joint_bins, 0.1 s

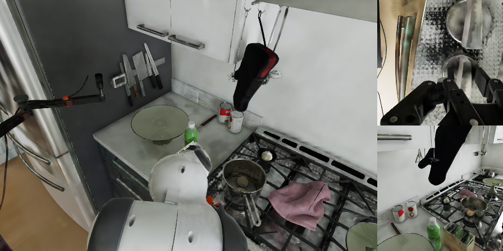R joints 57 -30 -21 -168 133 210 -20, 268 58 45, 35 2 -94, 93 10 35, 33. Camera -117 -214 892, 56 53 -63, 70 -72 2

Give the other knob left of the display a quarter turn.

128 129 128 129 129 128 127 110
